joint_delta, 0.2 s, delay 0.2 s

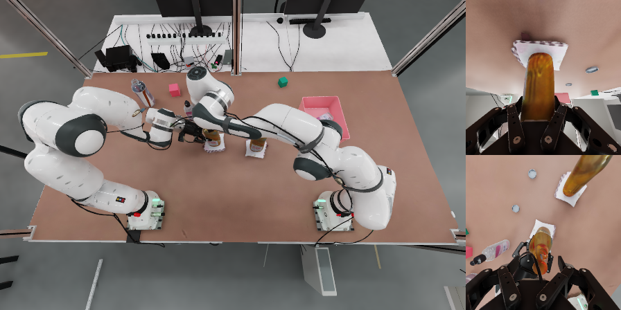R joints 64 49 -7 -49 6 102 126, 381 164 252, 1 5 -100, -92 -40 -3, 89. L joints -14 12 -14 -142 -93 133 -32, 387 159 125, -3 -83 -56, 100 -4 0, 69. Camera -96 14 1051, 36 1 -93, 0 -100 -1

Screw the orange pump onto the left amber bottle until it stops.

R450308525153632744438500 L500500500500500500500460
